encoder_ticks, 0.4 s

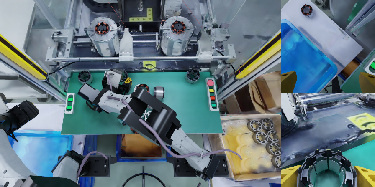R joints 58 140 91 -23 68 70, 380 90 238, 85 -39 -36, -42 -91 0, 61. L joints 54 65 50 -50 7 12, 169 433 356, 34 28 -90, 65 -76 0, 78. Camera 45 -3 944, 34 1 -94, -1 -100 -1
2706,3638,3089,1781,2826,2847,61,2661,2783,2612,1484,2123,2190,78

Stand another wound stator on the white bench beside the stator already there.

2707,3641,3096,1769,2822,2853,74,2661,2783,2612,1483,2123,2190,84
